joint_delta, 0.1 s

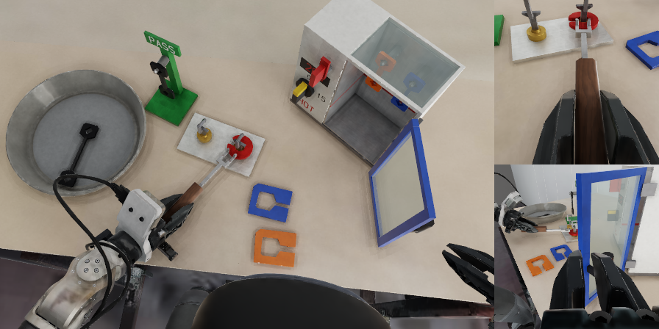R joints 29 -95 19 -3 96 -55 67, 198 -204 156, 46 89 -9, 89 -46 -2, 9. L joints 28 53 1 -35 -39 14 -10, 225 165 34, 78 -45 -43, -49 -87 1, 18. Camera 72 32 681, 34 7 -94, 19 -98 0

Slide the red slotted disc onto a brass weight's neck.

R465500497527508539479491 L500500500501500500500482
